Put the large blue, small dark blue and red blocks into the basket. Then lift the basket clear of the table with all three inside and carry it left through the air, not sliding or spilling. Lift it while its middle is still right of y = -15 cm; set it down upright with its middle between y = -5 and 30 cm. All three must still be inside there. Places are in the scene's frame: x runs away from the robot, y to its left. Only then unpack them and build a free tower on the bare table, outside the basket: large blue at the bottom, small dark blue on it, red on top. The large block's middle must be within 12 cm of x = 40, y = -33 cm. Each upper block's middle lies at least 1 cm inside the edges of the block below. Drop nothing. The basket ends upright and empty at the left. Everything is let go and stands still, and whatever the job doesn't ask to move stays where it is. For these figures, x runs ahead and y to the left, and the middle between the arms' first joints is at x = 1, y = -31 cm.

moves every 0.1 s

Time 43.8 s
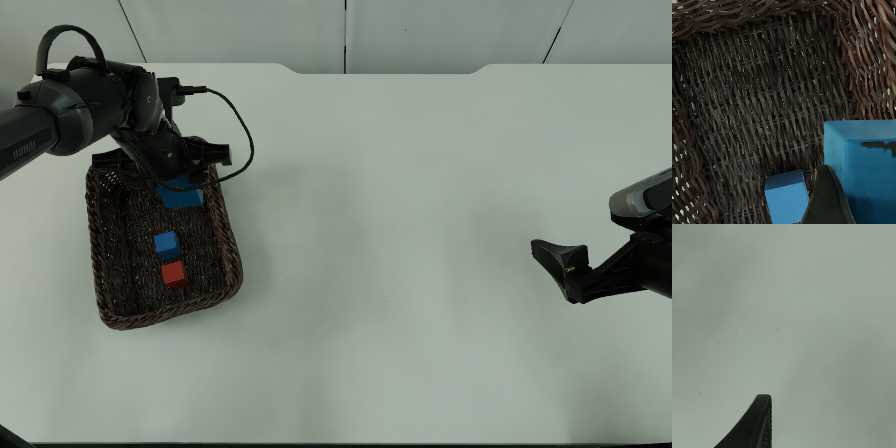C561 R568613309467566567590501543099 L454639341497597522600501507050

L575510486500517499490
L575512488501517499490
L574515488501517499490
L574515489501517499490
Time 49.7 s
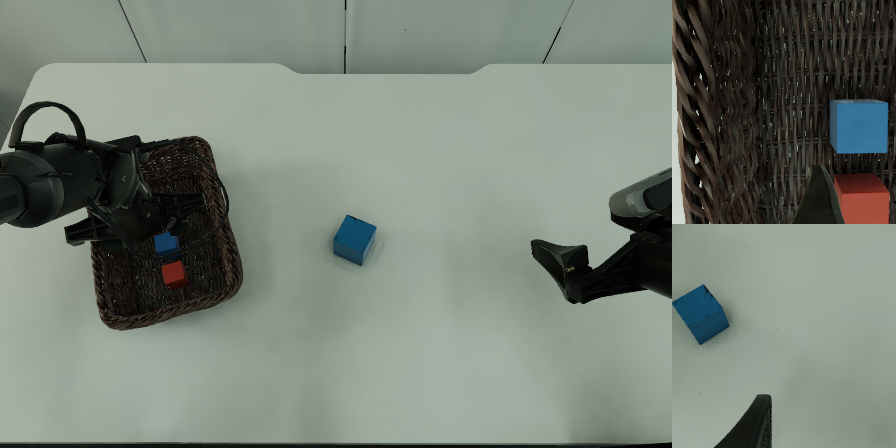C561 R568613309467566567590501543099 L442646326491597522595501531056

L498524505
L497535508
L497541508
L496535507
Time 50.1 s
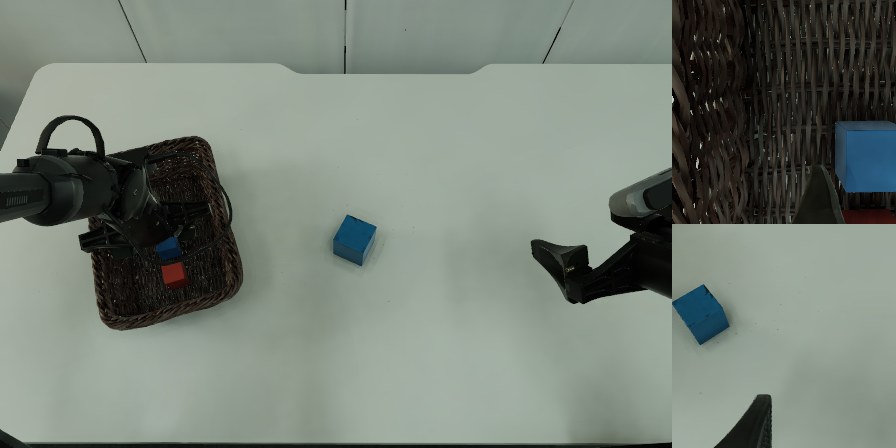C561 R568613309467566567590501543099 L442655328492597523595500532056

L497528506
L498517503
L498510501
L499505500
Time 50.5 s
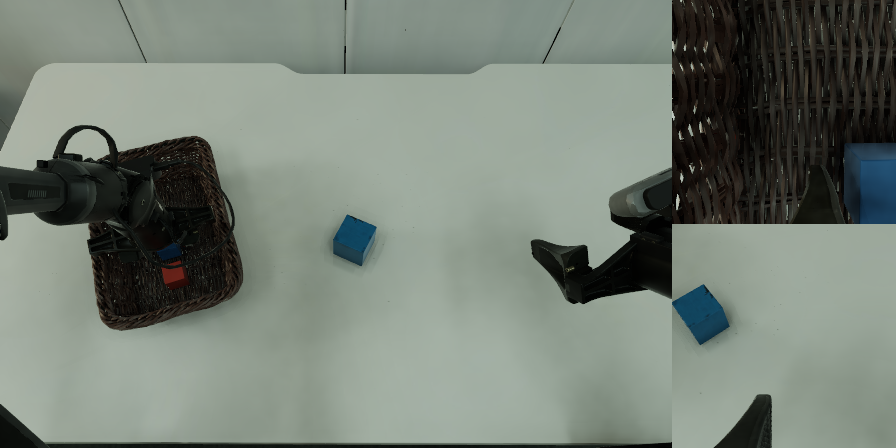C561 R568613309467566567590501543099 L441661330492597523595500532056

L499504499
L499504499
L499504499
L499503499
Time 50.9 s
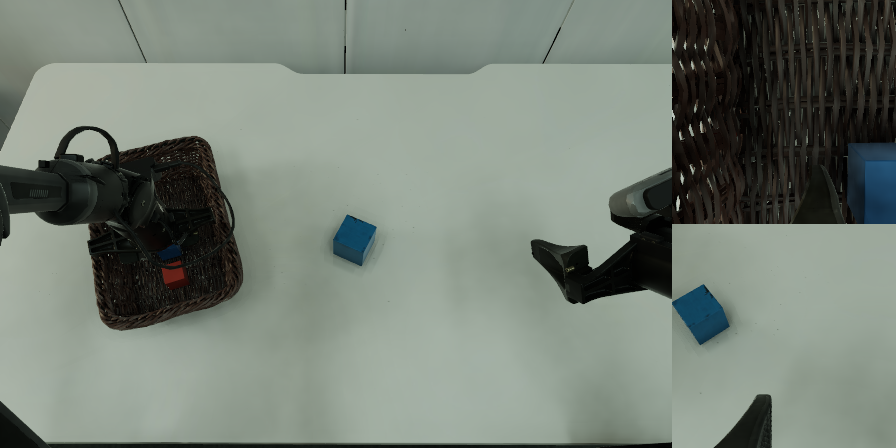C561 R568613309467566567590501543099 L441661329492597523595500532056

hold
hold
hold
hold
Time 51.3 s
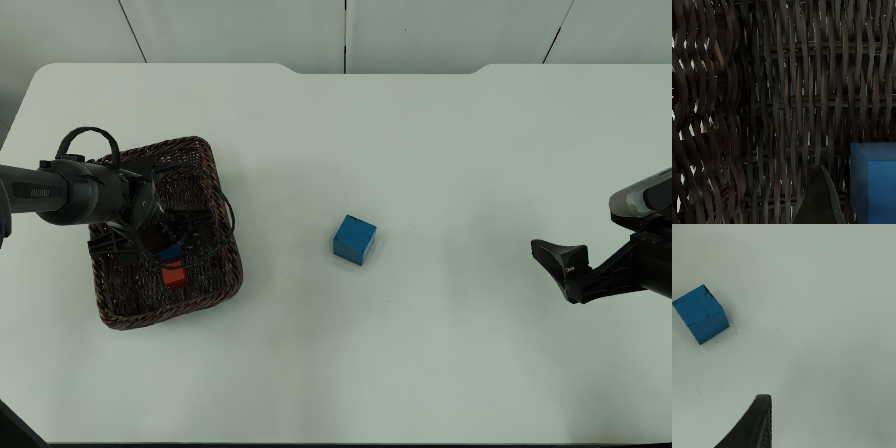C561 R568613309467566567590501543099 L441662329492597522595501532056

L500500501500500500460
L500500501500500500460
L500500500500500500460
L500499501500500500472
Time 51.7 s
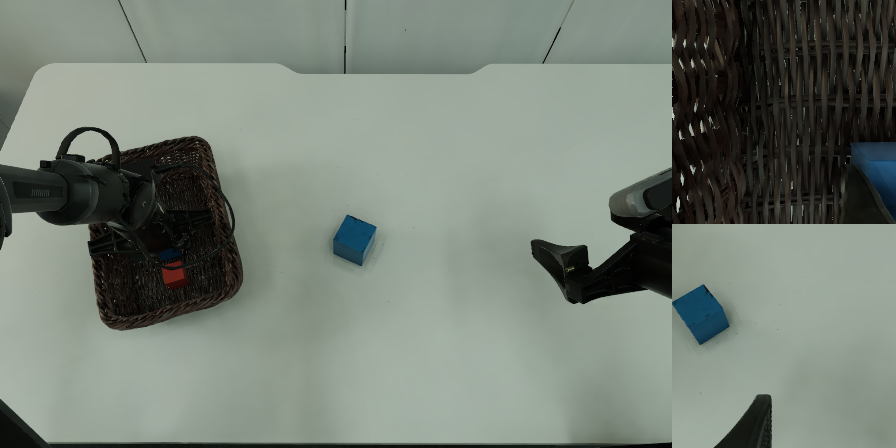C561 R568613309467566567590501543099 L441662329492597522595501532029

L500499501500500500473
L500499501500500500473
L500485501
L500471500
L502457500500503500490
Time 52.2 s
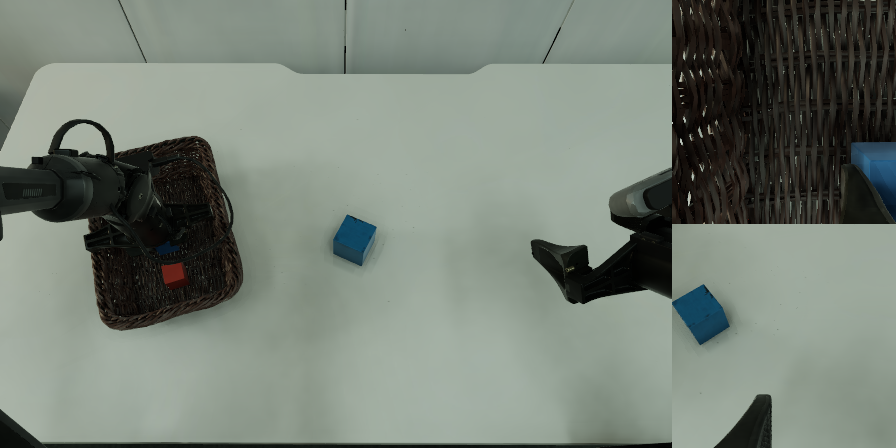C561 R568613309467566567590501543099 L441659330492597523595501531029

L505451499500506499490
L521458498500511499490
L535468497499515499490
L555480497499517499490
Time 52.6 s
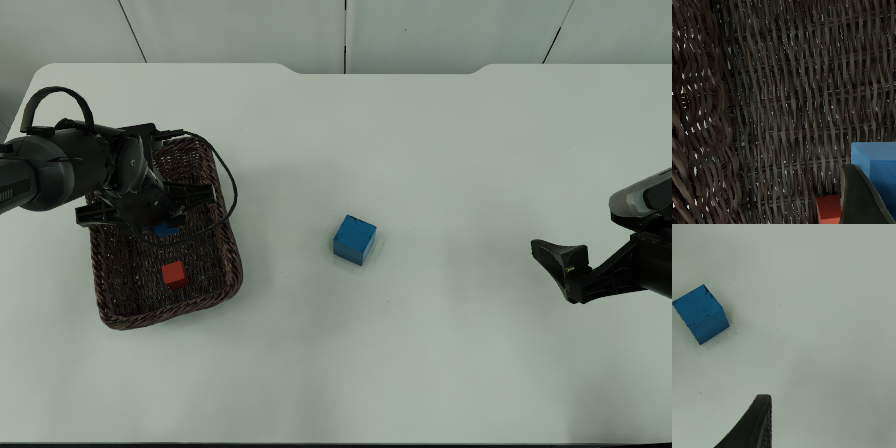C561 R568613309467566567590501543099 L445646331494597523598501522029

L569488497499519499490
L577492497500520499490
L578495497500520500490
L577497496499519500490
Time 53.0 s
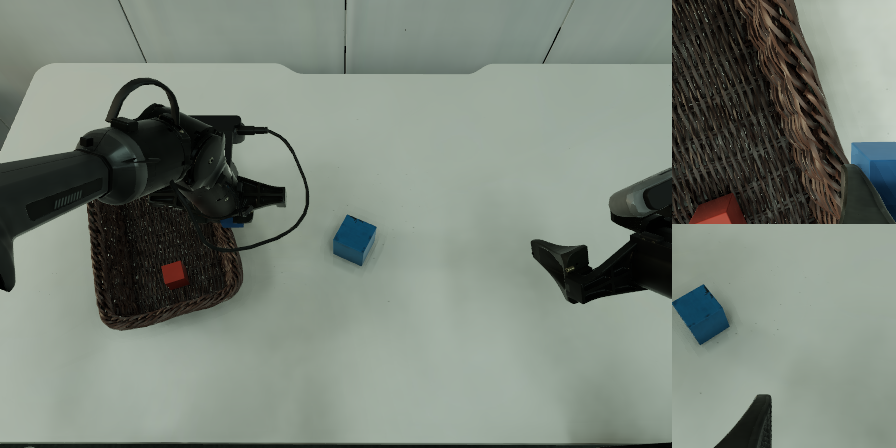C561 R568613309467566567590501543099 L472642332501597525600500496029

L575498496499520501490
L574497496499520501490
L575497496499520501490
L568501496499519501490
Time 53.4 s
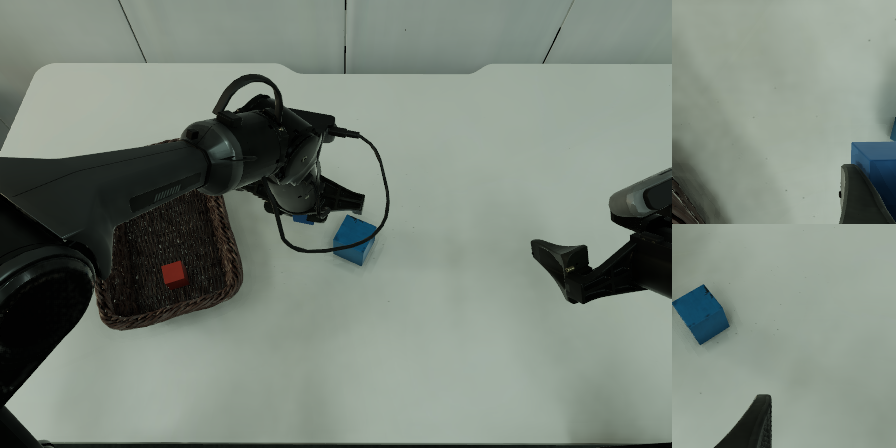C561 R568613309467566567590501543099 L497642333506597524597500474029

L563505495499518501490
L543515495498516501490
L528524494498514501490
L513527494498509500490
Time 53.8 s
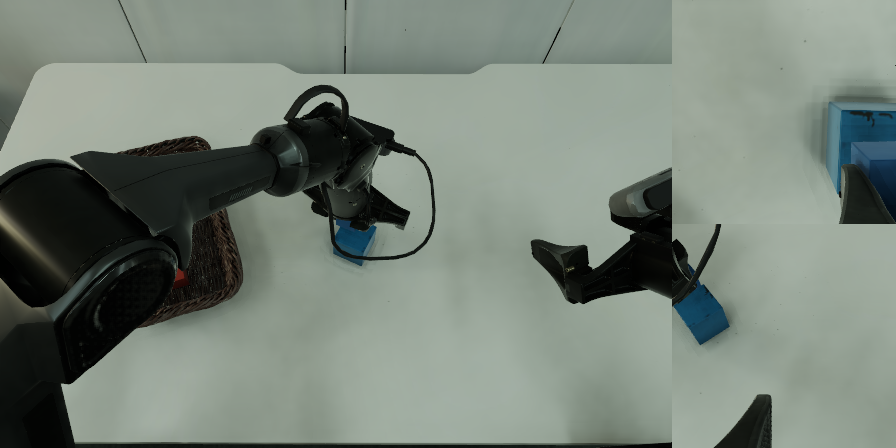C561 R568613309467566567590501543099 L510646333508597522591501459029

L508526497500505499490
L506515497
L504508496
L504502496
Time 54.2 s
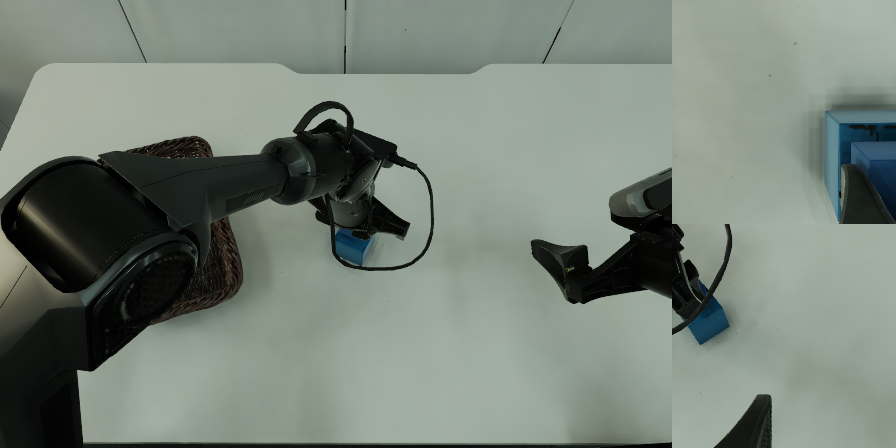C561 R568613309467566567590501543099 L511653333510597521590501456029

L503501496
L503501496
L503501496
L503501496
L502500497
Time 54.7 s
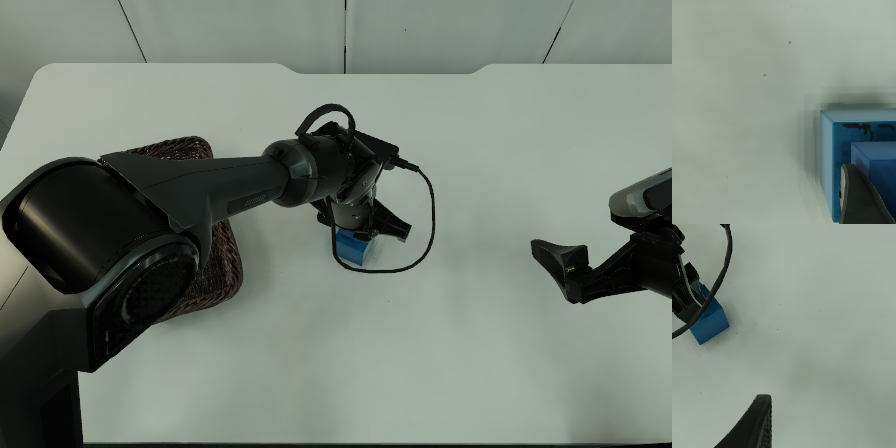C561 R568613309467566567590501543099 L512653332510597521589501455029

hold
hold
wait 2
L500499500500500500520
L500499500500500500520
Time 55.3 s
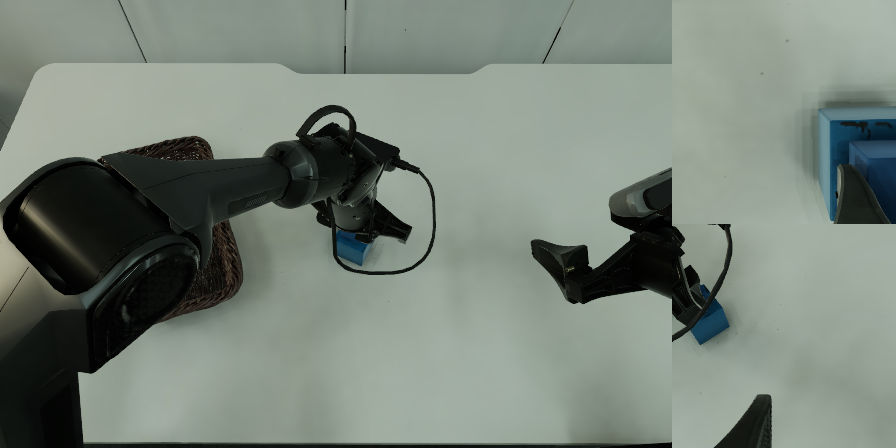C561 R568613309467566567590501543099 L512653332510597521589501455032

L500499500500499500515
hold
hold
hold
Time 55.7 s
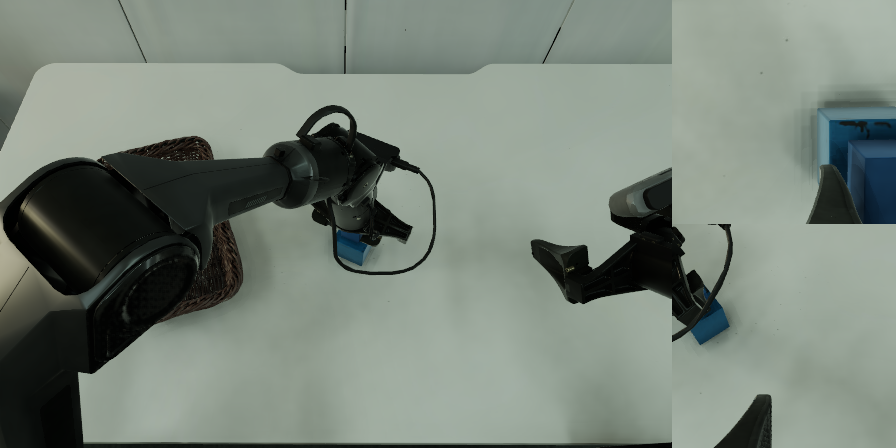C561 R568613309467566567590501543099 L512653332510597521589501455047

hold
L500487500
L500474500
L494470499500495500500
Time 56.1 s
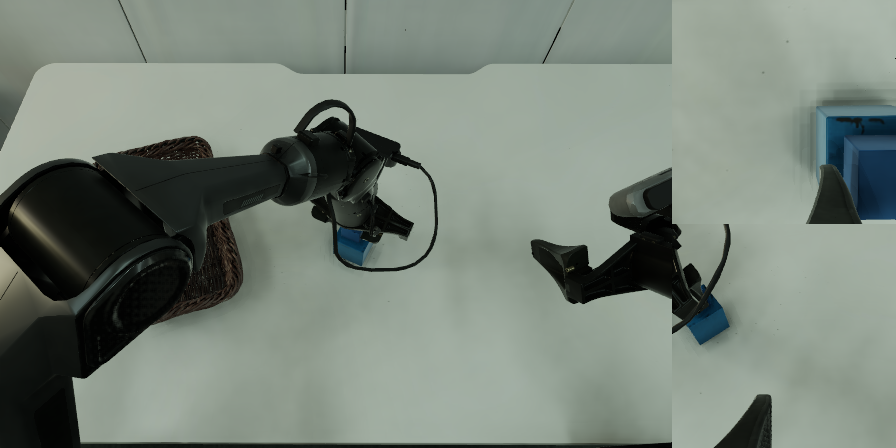C561 R568613309467566567590501543099 L511649332510597521590501456047

L489470498500491500500
L471481494499486500500
L455490490499483501500
L437500486499479501500
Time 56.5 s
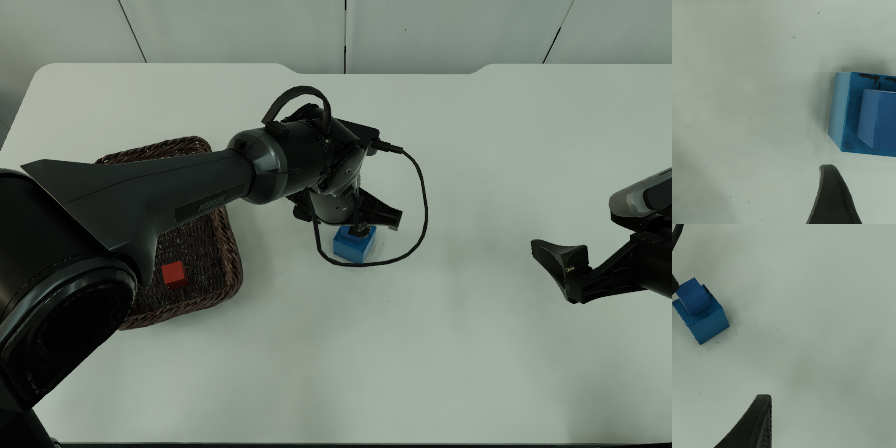C561 R568613309467566567590501543099 L503643328507597521595499470047

L427505487500477501500
L425506488501476501500
L426505488502476501500
L427505487502476500505
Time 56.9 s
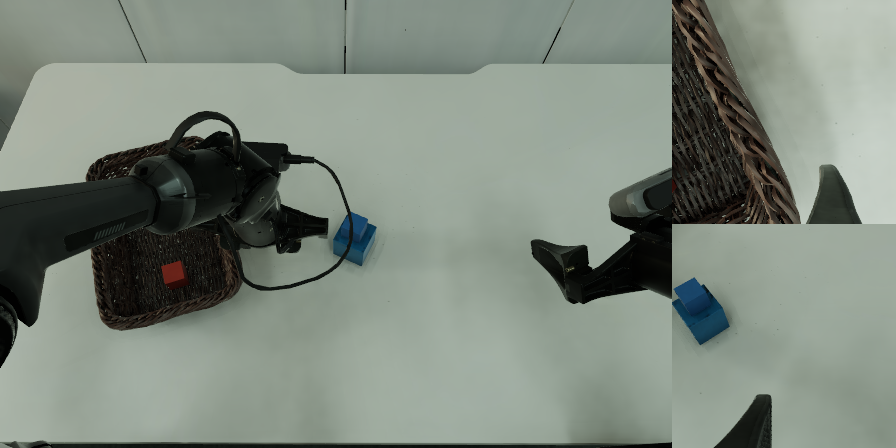C561 R568613309467566567590501543099 L479644321500598522600501497048

L427505487502476500505
L429505487502477500500
L431505487502477501500
L442504489501481501500
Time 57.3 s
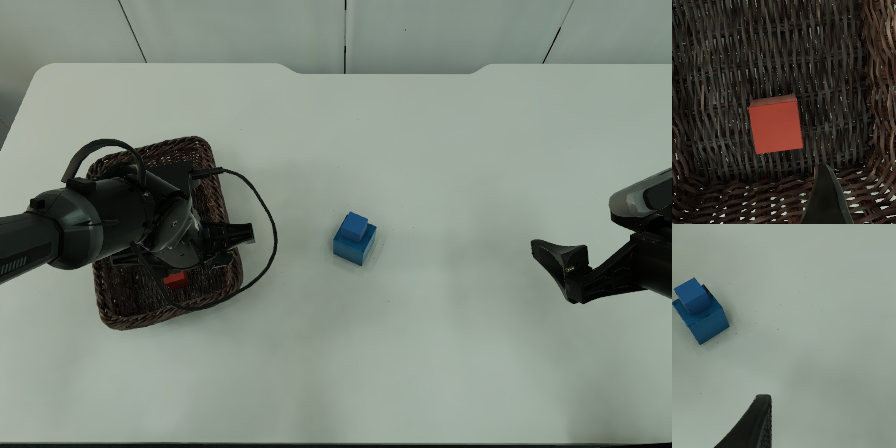C561 R568613309467566567590501543099 L459646316495597522598500522051

L453504492501485501500
L472502496501492500500
L486501499
L494500501
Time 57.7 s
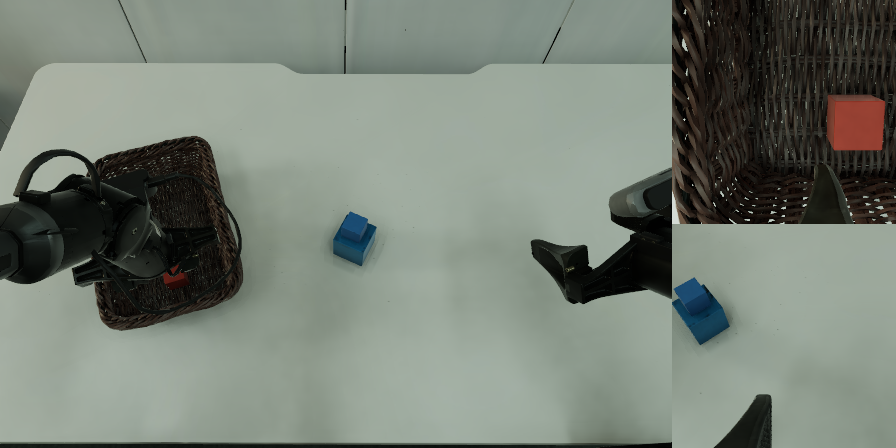C561 R568613309467566567590501543099 L447647313492597522594500535051

L497500501
L497500500
L497500500
L498500500
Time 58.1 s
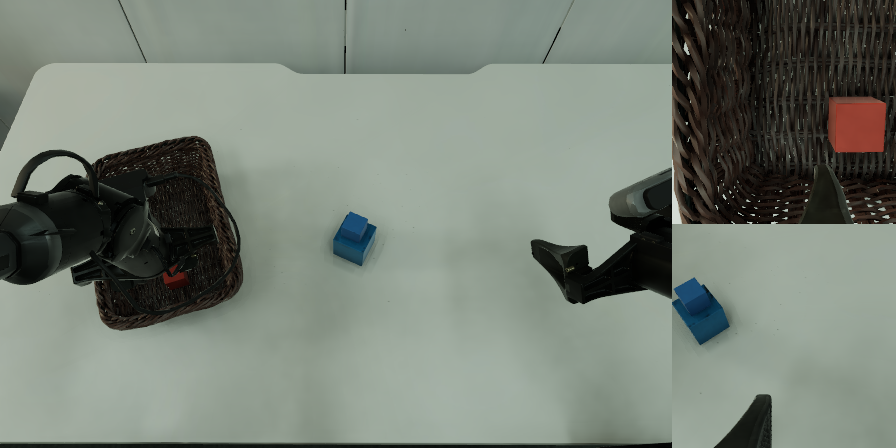C561 R568613309467566567590501543099 L447646314492597522594500534051

hold
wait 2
L498512503
L497524506
L497535508
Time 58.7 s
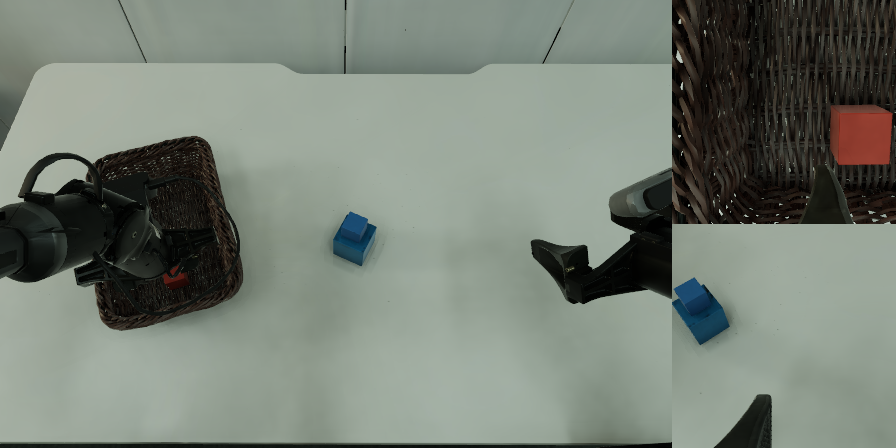C561 R568613309467566567590501543099 L447649314492597523594499534051

L496540509499501501500
L497534508
L498527506
L499516503
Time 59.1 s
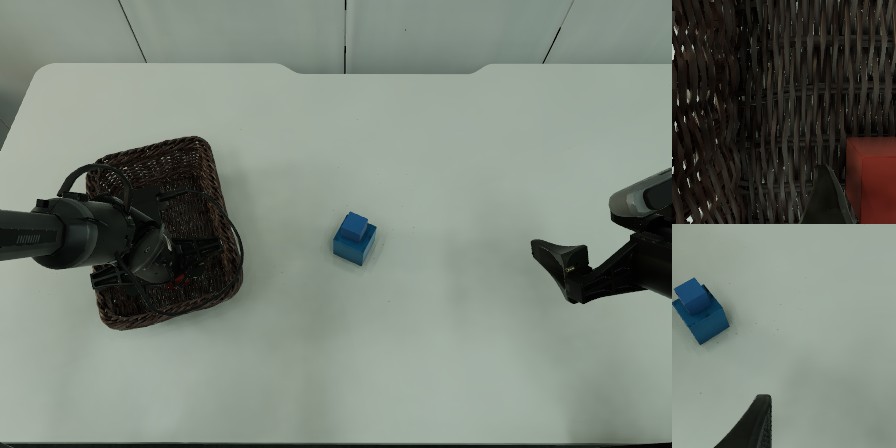C561 R568613309467566567590501543099 L446660317492597523594500533051

L499509501
L499505499
L499504498
L499504498
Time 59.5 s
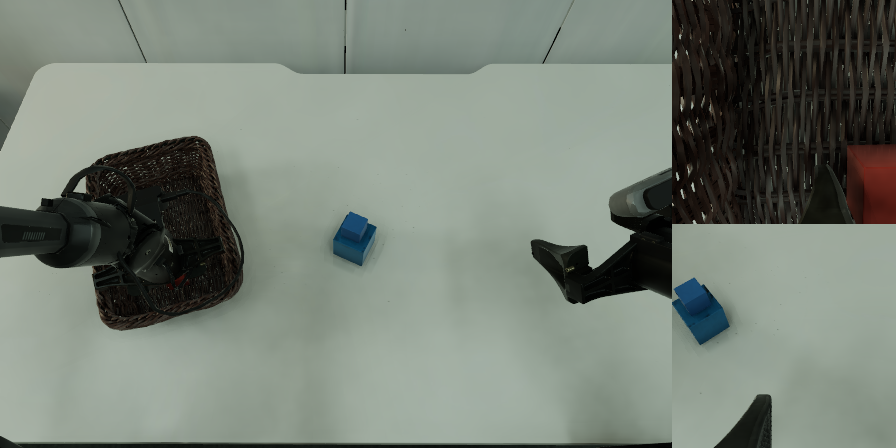C561 R568613309467566567590501543099 L446661318492597523594500533051

L499504498
L499503499
L500502499
hold
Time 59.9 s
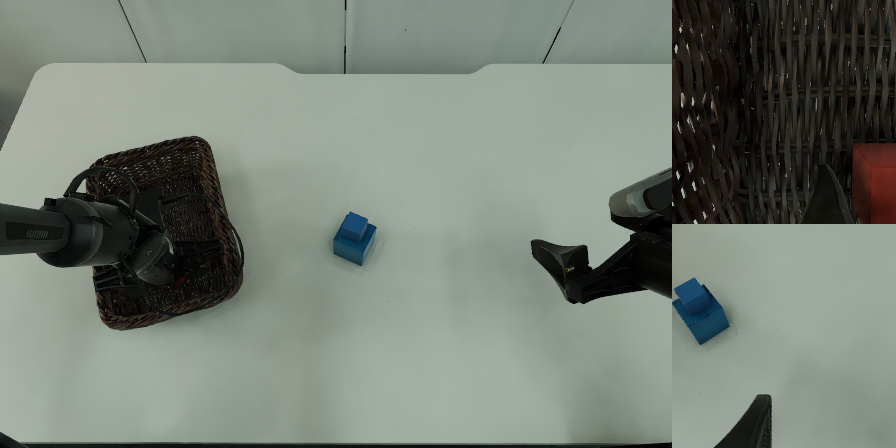C561 R568613309467566567590501543099 L445662317492597522594501533051

hold
hold
L500500500500500500460
L500500500500500500460
